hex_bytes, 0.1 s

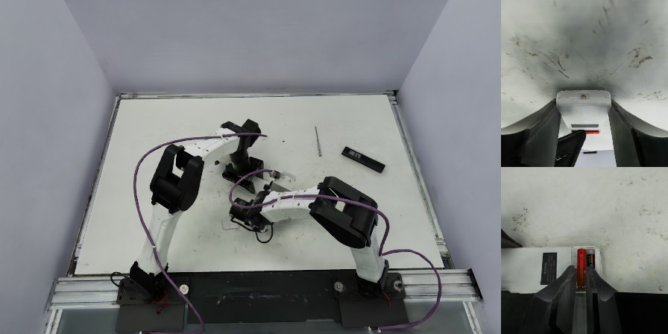R 82 918 455, 42 41 81, 87 7 -49, 9. L 1 936 510, 13 99 -7, 48 0 88, 54. Camera 950, -1 85 52, 100 2 0

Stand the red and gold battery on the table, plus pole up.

80D8027FA7FD7F6808F907FF7FF7FC8008008009BC
